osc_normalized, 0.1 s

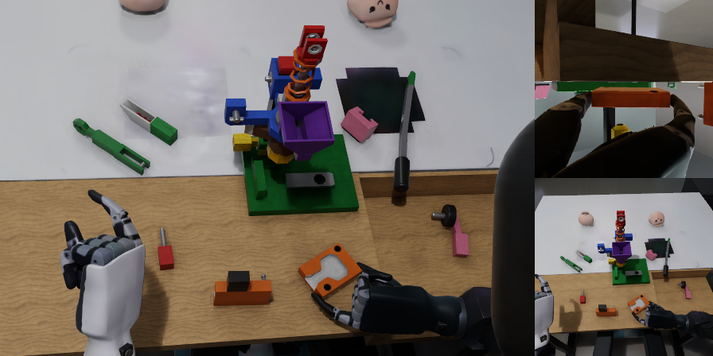R 350 -59 16, 80 47 -37, -50 86 0, 75, tips -3 80 172, -6 172 183, -16 93 120, -33 96 122, -55 97 120. L 348 289 230, 80 60 4, 38 -56 73, 38, tips -1 107 159, -1 168 168, 8 104 106, 27 105 107, 46 109 110. Camera 3 195 849, 53 -16 -83, -9 -99 13

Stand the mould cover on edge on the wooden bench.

[-0.009, 0.005, -0.010, -0.004, 0.000, 0.000, 0.29, 0.000, 0.000, 0.000, 0.000, 0.000, 0.000, 0.000, 0.000, 0.000, 0.000, 0.000, 0.000, 0.000, 0.000, 0.000, 0.000, 0.000, 0.000, 0.000, 0.000, 0.000, 0.06, 0.000, 0.000, 0.000, 0.000, 0.000, 0.000, 0.000, 0.000, 0.000, 0.000, 0.000, 0.000, 0.000, 0.000, 0.000]
